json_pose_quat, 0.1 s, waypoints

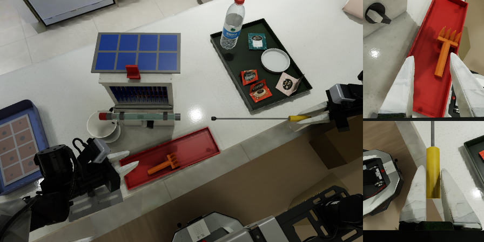R 257 -368 127, 33 72 -61, 91 -42 -1, 16. L 357 119 108, 14 -88 -45, -92 -28 26, 37. Camera 174 48 717, 34 -16 -93, -42 -91 0
{"right": {"position": [0.257, -0.368, 0.127], "rotation": [0.240, -0.759, -0.481, -0.368], "gripper": 0.016}, "left": {"position": [0.357, 0.119, 0.108], "rotation": [0.395, 0.724, -0.450, 0.343], "gripper": 0.037}}

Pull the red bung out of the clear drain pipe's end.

{"right": {"position": [0.258, -0.368, 0.126], "rotation": [0.240, -0.757, -0.485, -0.366], "gripper": 0.000}, "left": {"position": [0.404, 0.136, 0.138], "rotation": [0.396, 0.822, -0.253, 0.321], "gripper": 0.038}}
